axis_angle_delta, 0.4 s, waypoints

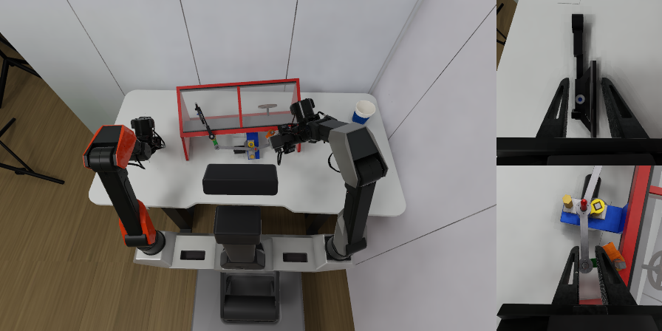R 338 -95 105, 19 67 -72, 80 31 51, 18. L 394 417 19, 66 42 -62, 29 -91 -30, 37. Camera -194 -37 892, 48 3 -87, 4 -100 -2

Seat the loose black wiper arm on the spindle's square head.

right gripper: 1.7
left position: 0.0 0.0 0.0; rotation: 0.57 -0.56 -0.60 0.7; gripper: 0.0
